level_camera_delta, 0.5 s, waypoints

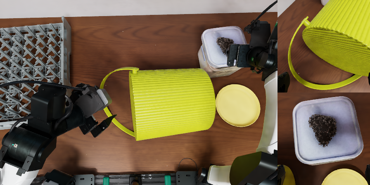R 340 624 350, 0 80 61, 100 0 0, 90. L -101 595 166, 60 63 49, 56 10 -82, 91. Camera 885, 0 95 32, 100 0 0

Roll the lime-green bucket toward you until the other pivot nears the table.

R498494499502499500501 L500500500500500500500
